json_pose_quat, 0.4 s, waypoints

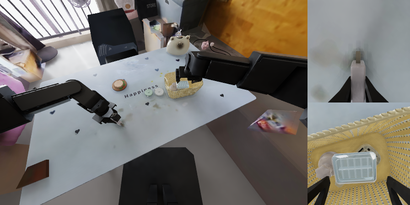R 599 -148 71, 16 0 -99, -3 -100 0, 81. L 386 227 28, -17 -30 -94, -87 50 0, 17. Base. Camera 217 24 502, 50 2 -87, -1 -100 -2
{"right": {"position": [0.599, -0.148, 0.071], "rotation": [0.001, 0.997, -0.015, 0.082], "gripper": 0.081}, "left": {"position": [0.386, 0.227, 0.028], "rotation": [0.149, 0.493, -0.853, 0.088], "gripper": 0.017}, "base": [0.000, 0.000, 0.000]}

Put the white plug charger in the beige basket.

{"right": {"position": [0.599, -0.158, 0.111], "gripper": 0.082}, "left": {"position": [0.396, 0.207, 0.058], "rotation": [0.149, 0.490, -0.854, 0.090], "gripper": 0.000}}
